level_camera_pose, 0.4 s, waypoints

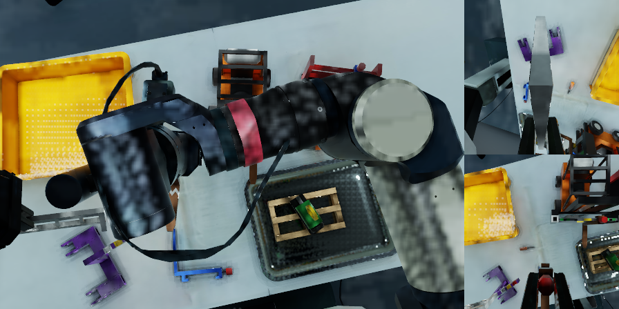R -107 614 140, 0 95 31, 100 1 -4, 16. L -352 667 28, 23 94 -24, -23 29 93, 10. Camera 992, 0 98 21, 100 0 0
R473654285500595531600501496016 L412667257523594476477529593010

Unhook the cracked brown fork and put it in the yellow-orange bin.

R472655287499594534600503495000 L412667257523594476477529593000
